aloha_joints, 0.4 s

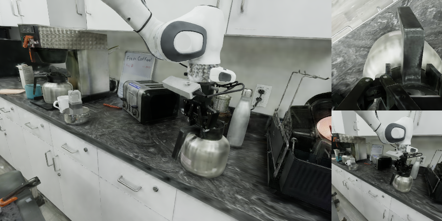R joints -1 17 -25 -111 10 131 -11, 573 -261 141, 7 -4 -100, 37 93 -1, 55. Camera 128 -471 379, 74 58 -35, 64 -76 9
[-0.013, 0.289, -0.441, -1.938, 0.167, 2.283, -0.185, 0.62]

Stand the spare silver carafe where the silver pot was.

[-0.020, 0.275, -0.434, -1.965, 0.172, 2.303, -0.191, 0.00]
